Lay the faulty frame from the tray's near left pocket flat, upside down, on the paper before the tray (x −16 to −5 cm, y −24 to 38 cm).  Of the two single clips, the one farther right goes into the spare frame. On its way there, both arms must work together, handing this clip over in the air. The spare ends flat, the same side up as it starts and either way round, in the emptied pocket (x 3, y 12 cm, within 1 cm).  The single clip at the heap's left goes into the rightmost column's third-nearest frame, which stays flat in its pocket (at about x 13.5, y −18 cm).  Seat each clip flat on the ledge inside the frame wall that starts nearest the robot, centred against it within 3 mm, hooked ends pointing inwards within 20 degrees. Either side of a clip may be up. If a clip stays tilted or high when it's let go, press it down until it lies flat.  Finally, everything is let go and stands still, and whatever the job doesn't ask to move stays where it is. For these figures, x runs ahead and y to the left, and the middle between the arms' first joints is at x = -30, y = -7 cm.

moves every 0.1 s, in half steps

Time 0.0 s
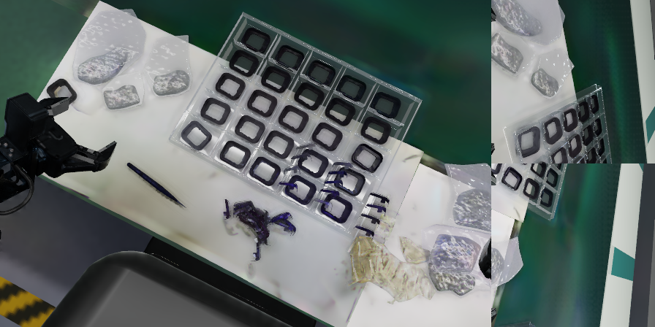C579 R600657258514559579598502481107e543650161 L441688307554559560574501432107e396630196

L515502513491500509460
L529504526480500518460
L550494532479502521460e468544603
L556496527478502523460e481550623
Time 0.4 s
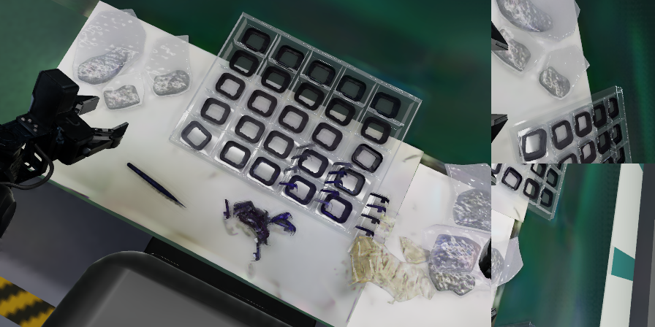C579 R600657258514559579598502481107e543650161 L445691310543576549575500434058e393636209

L563502513478506523460
L570502508479504521470
L568506500477502522486
L566500496481504515495
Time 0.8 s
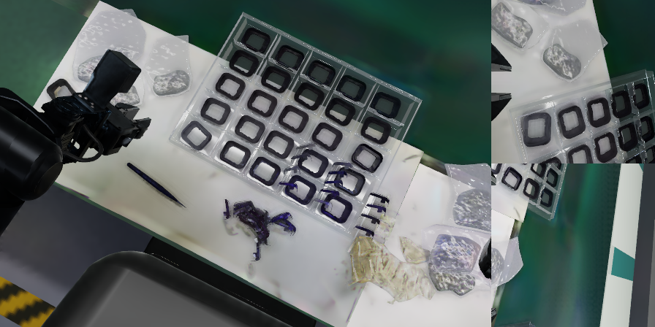C579 R600657258514559579598502481107e543650161 L457694308532589534574499432023e398646232

L538502502484502514500e464474642
L530510493476498524500e488478653
L535510486470496531500e513482663
L532504488473498528500e513478644
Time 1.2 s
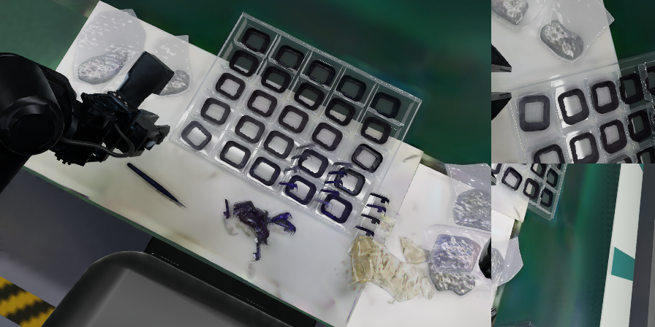C579 R600657258514559579598502481107e543650161 L464697305526593526573499432022e397644248

L530504489471498528500e517470644
L522508490470498531500e517466635
L516514491474498529500e520466616
L507514497482498524500e517470585
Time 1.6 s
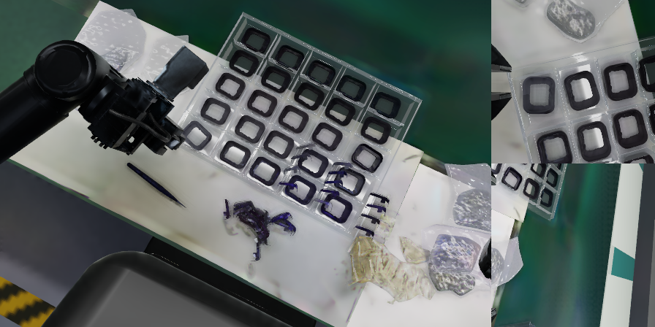C579 R600657258514559579598502481107e543650161 L470699302511599510574498433022e399640267

L509512500490502516500
L510510498492502510500
L510510498494500507500e508482536
L509508496494500505500e501476537
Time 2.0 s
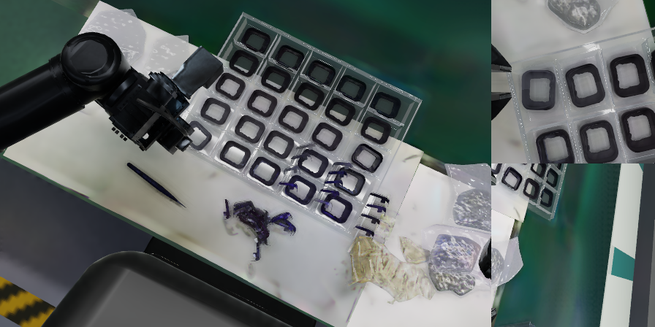C579 R600657258514559579598502481107e543650161 L472701301504600503574499433022e402637275

L504506498494502507500
L506506499496500506500
L508506499496500506500e509482529
L507504497e502476532
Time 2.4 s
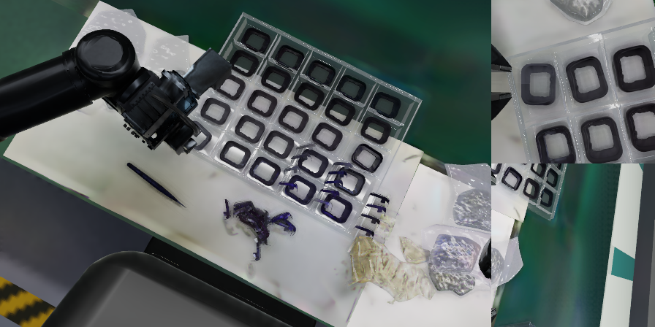C579 R600657258514559579598502481107e543650161 L473702300501600499574499433022e404635280

L497502503
hold
hold
hold
L511504510
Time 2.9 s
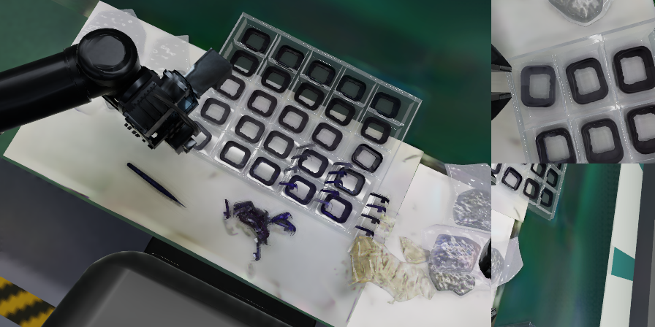C579 R600657258514559579598502481107e543650161 L473703301500600500574500433022e404633282

L524510520498498501500
L529518520
L523522516e522490523
L518520510e514486522
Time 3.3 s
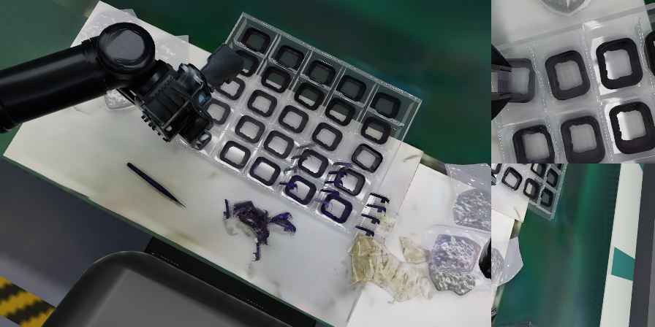C579 R600657258514559579598502481107e543650161 L478706304500600498575499433022e409633285

L505510511
L504512505
L505514502
L504514498
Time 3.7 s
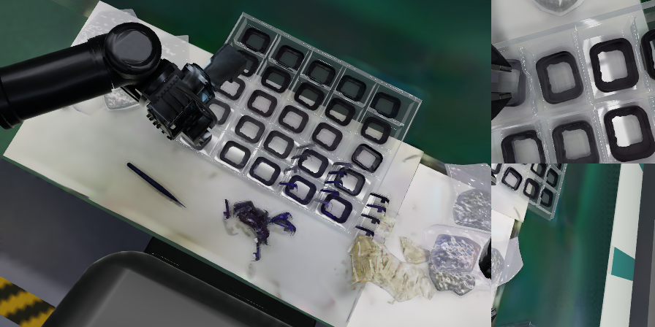C579 R600657258514559579598502481107e543650161 L479709306500600499575500433022e411633286

L502512499500498500500
L501508497
L501510497e499494507
L502512499e501494506
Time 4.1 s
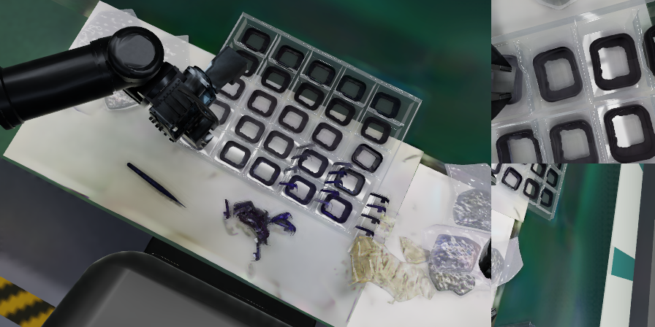C579 R600657258514559579598502481107e543650161 L479711305500600499575499434022e411633287

L496510502
L498506501
hold
hold
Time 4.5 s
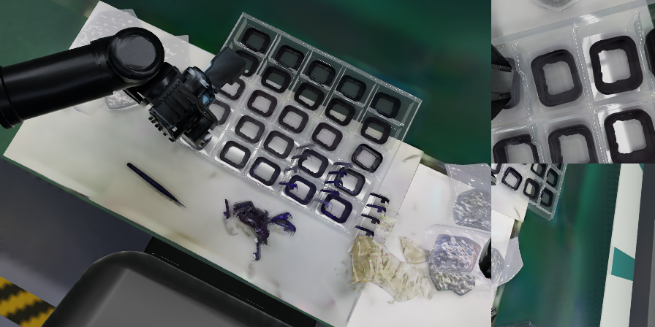C579 R600657258514559579598502481107e543650161 L479712306500600499575500434022e411632287

hold
hold
L501500497500500500519
L501500497500500500519
L500500500500500500512
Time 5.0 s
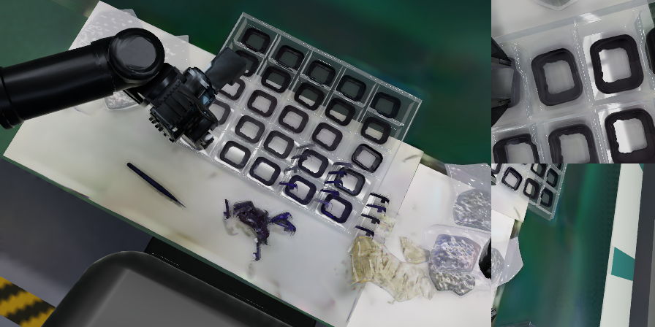C579 R600657258514559579598502481107e543650161 L479712305500600499575500434033e411633287

L500500500500500500507
L500500500500500500507
L500500500500500500507
R474508510503492503460 L500482500500500500506
R449516519508484503460 L500462500500500500506
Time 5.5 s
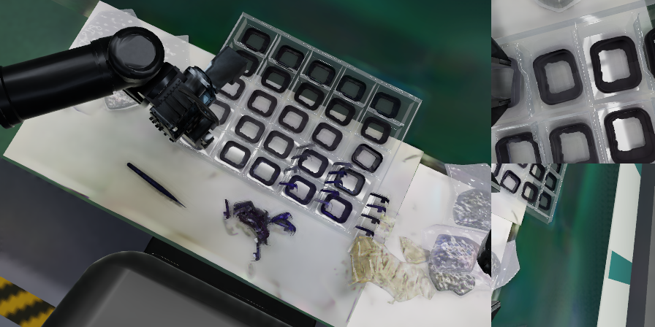C579 R597657259511557581599502485089e541650160 L479710305499600499575500434033e410632287

R432526520510480507463 L502462499494500492507
R430530519508480507482e476484462 L502472499492500486507
R431528518508480507493e494482457 L499474503492498486507
R434528515507478506500 L503474501488496483507
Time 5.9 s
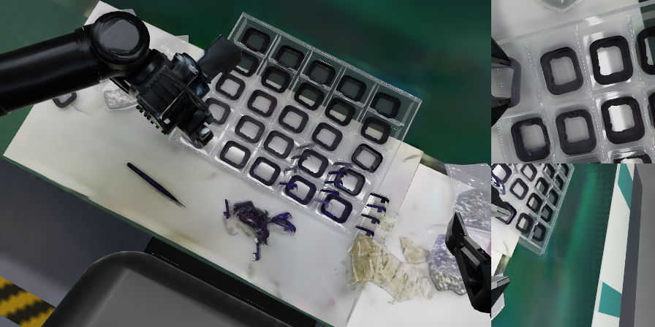C579 R584661264497550586600506500061e536648154 L480704304509599492575488435033e407630288

R433530517508478507500 L506474499486496480507
R436526518508478507500 L506478499489496481507
R434524519508478507500e524482467 L508476499487496482507
R432524520510476507500e539480465 L514474496486496478507
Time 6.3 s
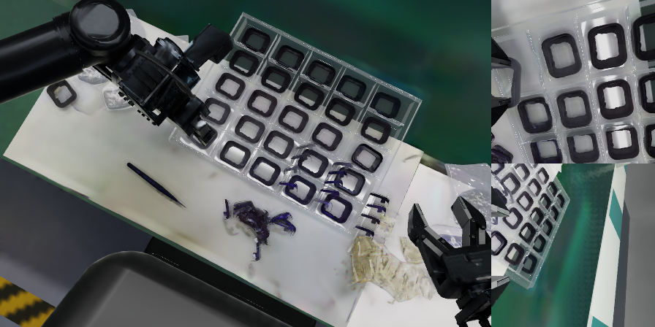C579 R570664269480543588598510517061e537645150 L483698303525595482573470439033e404628287

R444526512506478504500 L513478499489496481507
R443524515507478506500 L514478496487496482507
R434520519512474508500e533494496 L523474492483496477507
R448518517510480507500e538494496 L514480498488494483507e487488501
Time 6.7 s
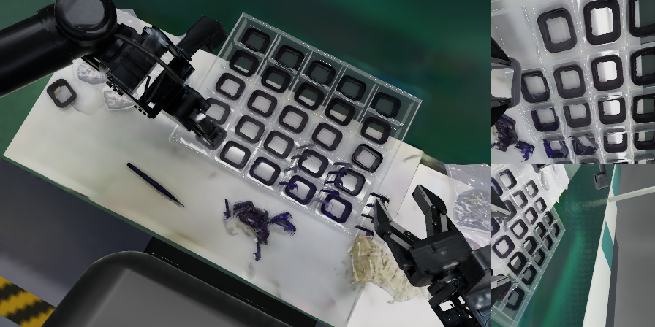C579 R558668273464535587593512534061e542644148 L487693301539588473569453445033e402628287

R452520515506478504500 L517480494490494483507e487490501
R440516523511472506500 L527472488485496476507
R457510517509480505500 L519482494488498483507
R459510516509480505500 L522482495487496482507
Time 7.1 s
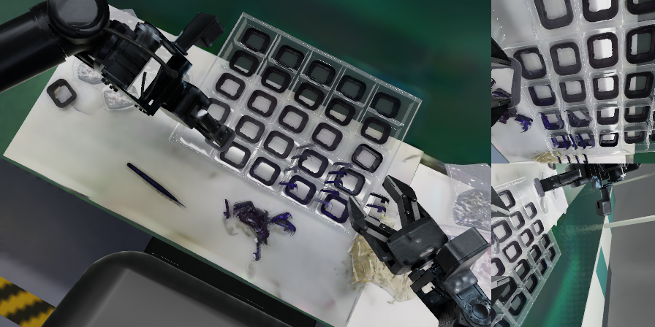C579 R548671276450528582586512549061e547645151 L492689299552578466562438452033e401627286

R445510523514472507500e530512532 L535472486483496473507
R439514526515468509500e533516544 L540470482480494472507
R445514523516466506500 L542472481480494472507
R450510525517468508500 L543474483480494472507
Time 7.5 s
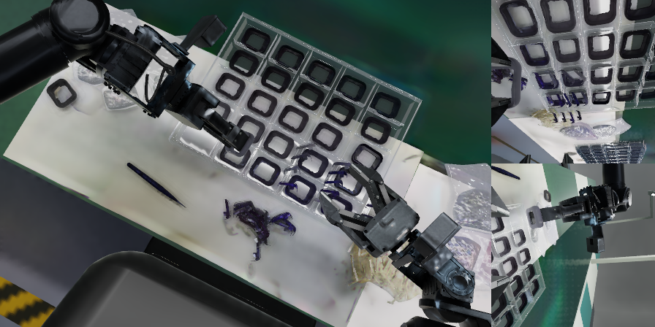C579 R536673280430516570572510569061e551648159 L501682295568560458548420464033e402630284

R454506525515468509500 L541474484480494472506e507512492
R456502524517468508500 L539478484480494470506e509514491
R461502525517470508500 L536482483480496472507
R466502522514472507500 L536484483480494472507
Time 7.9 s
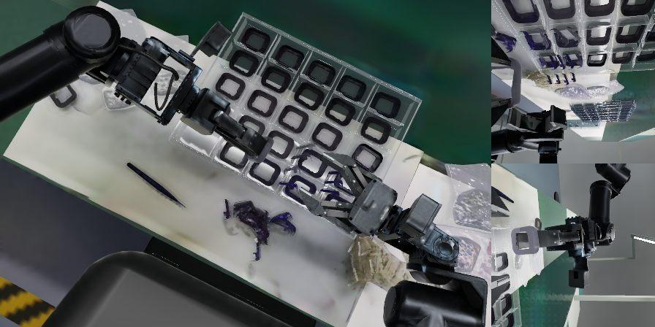C579 R527675283415505553553505585061e554651172 L509677291581536454530407478033e404634281

R473498519513474505500e522504563 L532486488482494475507
R483496516511482504500e523500546 L520494491488496483507
R495500509504492500500 L518494496489496485506
L516492497488496483507
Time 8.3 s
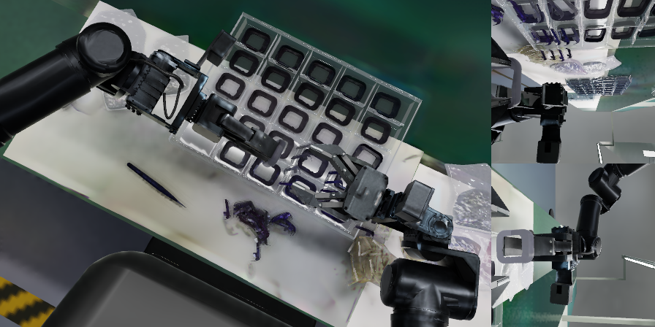C579 R524674285410500544544501590061e557652180 L514675289586520453516402489033e407637279

L514494496489498485507
L511498495492498488506
L507500497496498495507
Re517494499 L505500498495498494507
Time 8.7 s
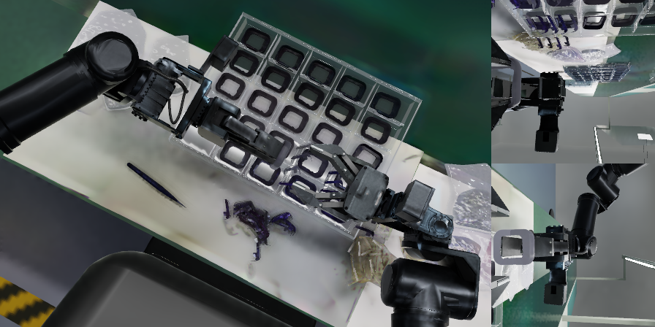C579 R524674285410500544544501590061e557652180 L516674288588511454509401494033e409639278

Re519494498 L507498497492498488506
L509500496490498487506
L509500496490498487507
L505500498494498492507
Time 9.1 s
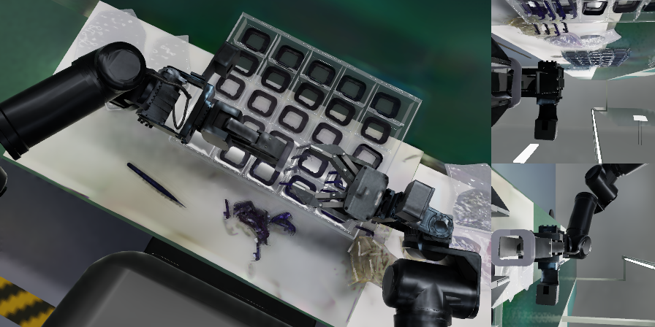C579 R524674285410500544544501590061e559651180 L518674288589500454500400500033e411641277

L504500498499500498506
L500502500500500500506
L500502500500500500507
L501500502500500500507
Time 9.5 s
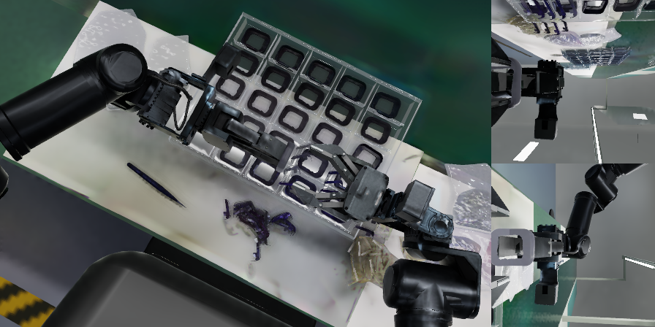C579 R524674285410500544544501590061e559651180 L518674287589499454500400500034e412641277

L501500502500500500506
L500500500500500500506
L500500500500500500507
L500500500500500500507
R490500507 L500500500500500500506
R481502511 L500500500500500500506
R476502511 L500500500500500500507
R485500507 L500500500500500500507
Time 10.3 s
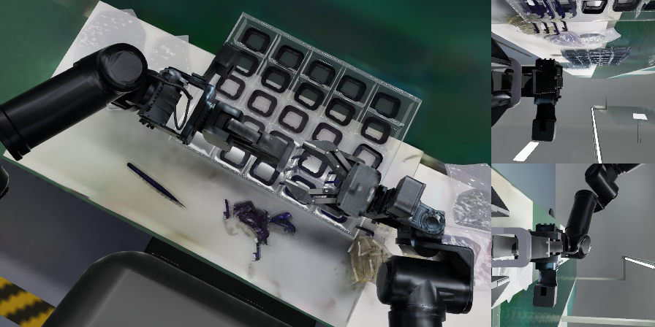C579 R521674287410500544544501590061e558652181 L518674288589499454500400500034e412641277

R489500505 L500500500500500500506
R489500505 L500500500500500500506
R487500506e508498503 L500500500500500500507
R489500505e511498504 L500500500500500500507
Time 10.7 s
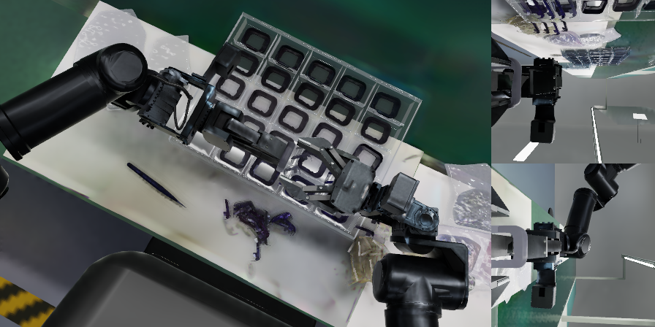C579 R519674288410500544544501590061e558652182 L518674288589499454500400500034e412641277

R491500504 L500500500500500500506
R489500505 L500500500500500500506
R491500504 L500500500500500500507
R495502502498500501476 L500500500500500500507
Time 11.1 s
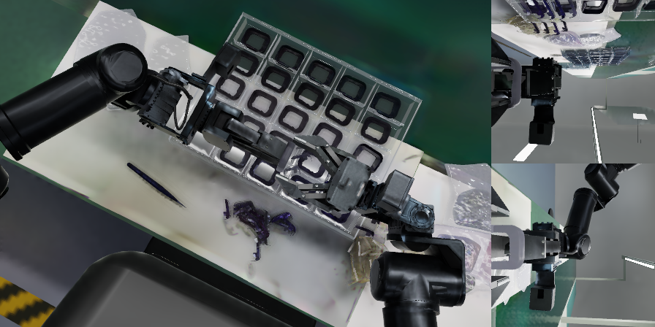C579 R517674289410500544544501590057e558652182 L518674288589499454500400500034e412641277

R498502501498500501476 L500500500500500500506
R498500501500500500484 L500500500500500500506
R497500499500500500492 L500500500500500500507
R497500499500500500492 L500500500500500500506
R497500499500500500492 L500500500500500500506
L500500500500500500506
L500500500500500500506
L500500500500500500506
L500500500500500500506
L500500500500500500496
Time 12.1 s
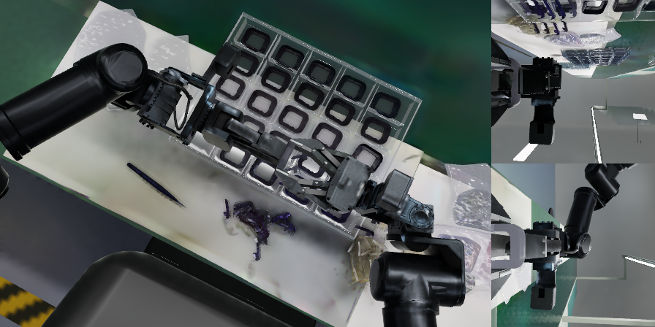C579 R517675289410500545545501590046e558652182 L518674288589499454500400501033e412641277

hold
hold
hold
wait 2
L484500507
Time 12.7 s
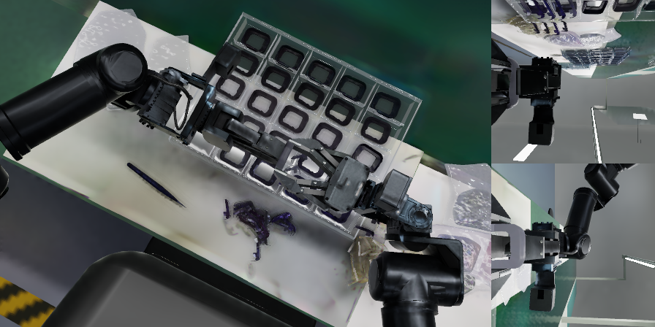C579 R517674289410500544544501590046e558652182 L518674288589499454499400501031e411640277

L468500517501500502500
R508502490495500489490 L445506525511502515500
R512504479489498476490 L434506530519506522500
R511502480494498481490 L453500526514504516500
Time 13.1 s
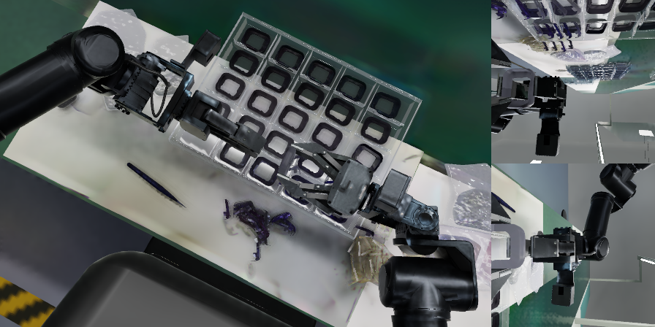C579 R518675286410510543544501590046e562650179 L508675292587511453509401493031e405636279

R510502478494498481490 L454500523513504514500
R510510474489500476490 L440504523515504519500
R511504475492498477490 L438506528515504519500
R510508474493498479490 L438504524515504518500
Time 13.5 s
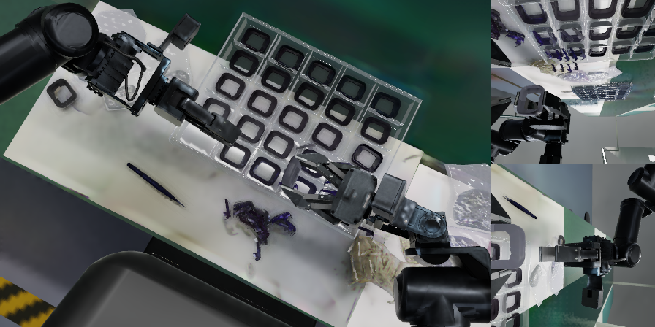C579 R520677282413527542543500590046e567647174 L497676296583527452521404483031e398630282

R512510473492498477490 L434508524515504518500
R510512469490498478490 L429508528515504519500
R510512469492498477490 L430510525515506519500
R509514467492498477490 L430510525516506517500
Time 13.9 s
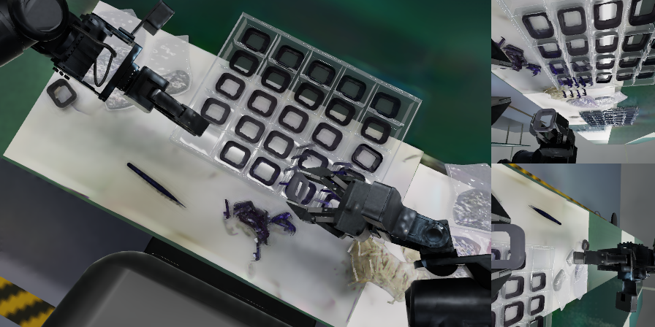C579 R523680276419543538542499591045e572643169 L483679301577543452533410472031e392622283

R509514467490498478490 L429508523515504518500
R509516467490498478490 L429510522515504518510e466452507
R510516469492498477490 L429514522515504519510e468452506
R509516467492498477490 L428514520514504520507
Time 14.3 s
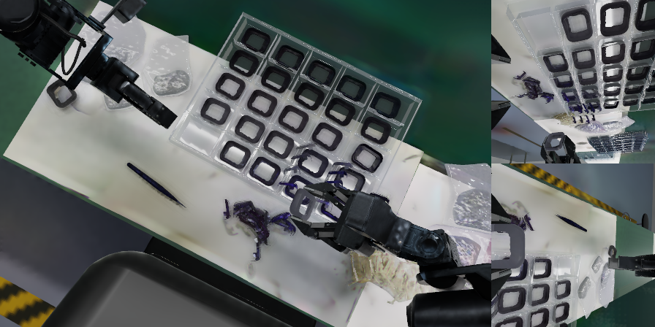C579 R525683269427559534541499591045e577640166 L468682305569557456543418461039e385614284

R504508480494498487490 L457508513508502512500
R504510480494498487490 L458508510509504509500
R510518474492498482490 L442514513511506515500
R508518470493498479490 L428516520513504518500
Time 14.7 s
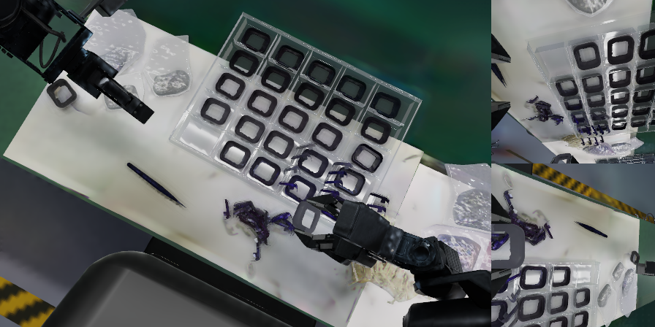C579 R527687264434569530540499591045e579638165 L458684308562567459549426454040e382609284

R508520470492498477490 L429516517515504518500
R506522471490496478490 L429518517515504519500
R506520471490496478490 L430518514514504520500
R508520474492498477490 L430520514514506520500
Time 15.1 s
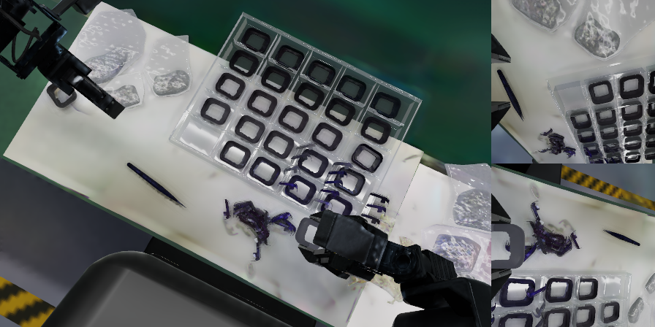C579 R530692258447581524539499592045e582636165 L443688312550579465557439445040e378602282

R506522475492498477490 L428522515516506521500
R504522476491496480490 L436520514514504520500
R504524476490496478490 L433522513514504522500
R507528477490498474490 L431524514517506523500
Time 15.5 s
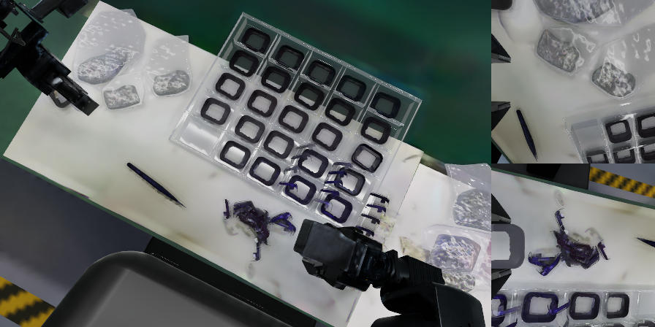C579 R532698252462591517538499592045e583636168 L430693316536589473563455436040e375597281

R501520484493496479490 L445518510513506518500
R500524485490496478490 L447522509514506520500
R506532484489498472490 L444526512519506522500
R498522490493496484490 L460518505512504517500
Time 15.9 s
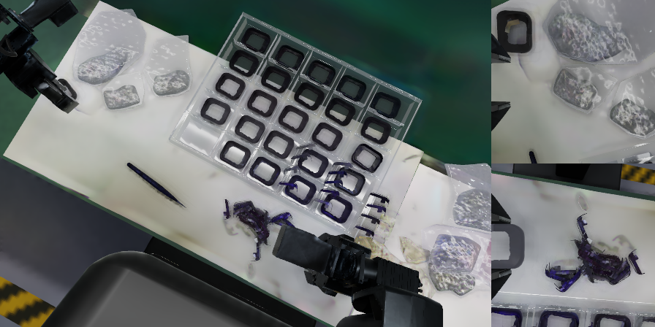C579 R533704248478597509536500593045e582638175 L419697318522596483565472430040e374594280

R498522495493496484490 L468518502510504517500
R507528497491498476490 L469522505514506520500
R498526495491496480490 L473520499512506517500
R499522503495498485490 L484518499512504517500
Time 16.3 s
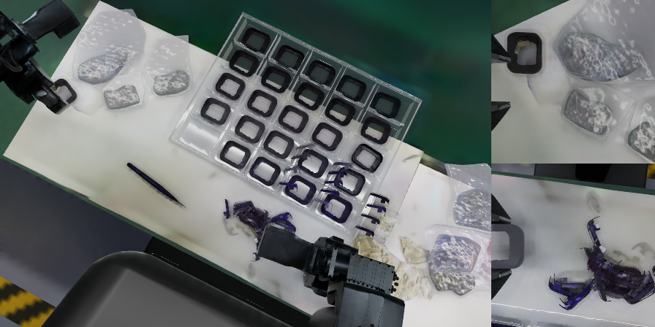C579 R534709246492600502535501594045e580641182 L413701320509599492566489425040e373595280

R500520504496498486490e478516519 L488516499512504517500
R499516503497498488490e479516512 L497514497508504512500
R497516499497500493490 L497512497507502510500
R497510499 L499508498504502505500
